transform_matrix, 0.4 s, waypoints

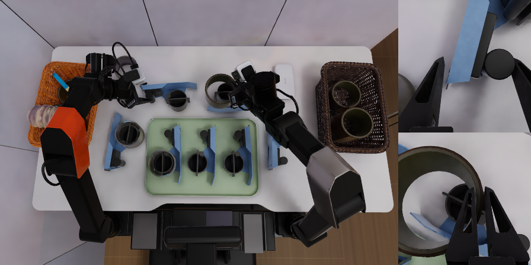R 445 -97 141, 70 38 -61, 48 -88 1, 8. L 449 191 46, 23 -60 -77, -93 -36 0, 60. Camera 145 4 847, 20 1 -98, 1 -100 -1
right matrix: 0.533 0.480 0.697 0.445 0.299 -0.877 0.375 -0.097 0.792 0.008 -0.611 0.141; gripper: 0.008
left matrix: 0.276 -0.933 0.229 0.449 -0.717 -0.359 -0.597 0.191 0.639 0.000 -0.769 0.046; gripper: 0.060

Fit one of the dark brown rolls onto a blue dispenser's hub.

right matrix: 0.490 0.587 0.645 0.450 0.363 -0.809 0.461 -0.031 0.793 0.008 -0.610 0.130; gripper: 0.000
left gripper: 0.018
